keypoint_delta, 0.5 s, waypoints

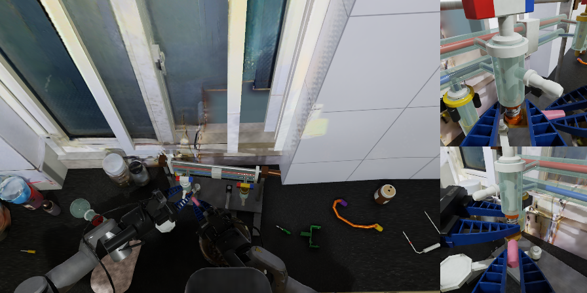R -93 1147 366, -59 26 76, 79 -1 62, 13. L -130 1131 407, 78 14 61, 61 0 -79, 29. Camera 1316, -1 89 45, 100 2 0

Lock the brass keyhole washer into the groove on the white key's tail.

R500499501509500506489500490 L460496470503498498498498505
